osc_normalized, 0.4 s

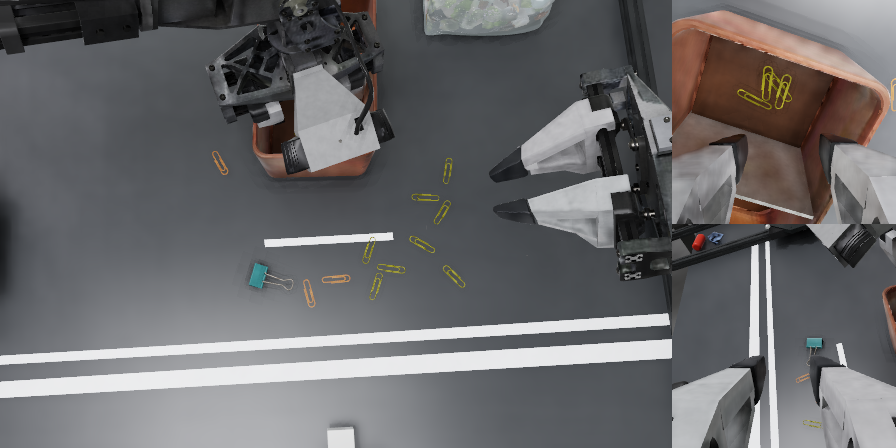R -14 -135 262, -4 93 -36, 96 -7 -27, 25. L 120 20 118, -4 0 -100, -30 95 1, 39. Camera -130 6 714, 21 -2 -98, -6 -100 1

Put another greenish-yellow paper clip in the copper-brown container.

[-0.107, 0.078, -0.490, -0.798, 0.308, -0.243, 0.19, -0.215, 0.527, 0.103, -0.193, 0.256, 0.872, -1.00]
